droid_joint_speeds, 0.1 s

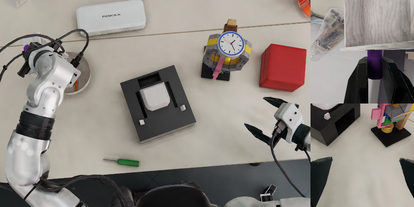R joints -37 -109 85 -1 91 -42 45, 239 -258 112, 63 63 -45, 70 -71 -1, 83. L joints -102 62 -70 25 43 -11 -75, 424 267 233, 58 51 -64, -75 64 -17, 16. Camera 93 22 938, 24 -3 -97, -12 -99 0

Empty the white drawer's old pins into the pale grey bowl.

[0.00, 0.00, 0.00, 0.00, 0.00, 0.00, 0.00, 0.00, 0.20, 0.04, 0.48, -0.35, -0.83, 0.93, -0.57, 1.00]
